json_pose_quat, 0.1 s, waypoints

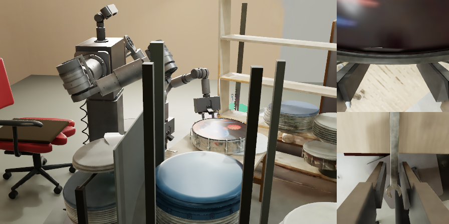R 315 -16 5, 1 0 -100, -39 -92 0, 14. L 548 258 53, 11 -25 -96, -92 -39 0, 49. Camera 525 -1774 861, -10 93 -34, 99 11 0
{"right": {"position": [0.315, -0.016, 0.005], "rotation": [0.000, -0.980, 0.198, -0.004], "gripper": 0.014}, "left": {"position": [0.548, 0.258, 0.053], "rotation": [0.075, 0.826, -0.546, 0.118], "gripper": 0.049}}

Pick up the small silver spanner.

{"right": {"position": [0.314, -0.016, 0.005], "rotation": [0.005, -0.980, 0.198, -0.005], "gripper": 0.013}, "left": {"position": [0.548, 0.258, 0.052], "rotation": [0.072, 0.825, -0.547, 0.117], "gripper": 0.080}}
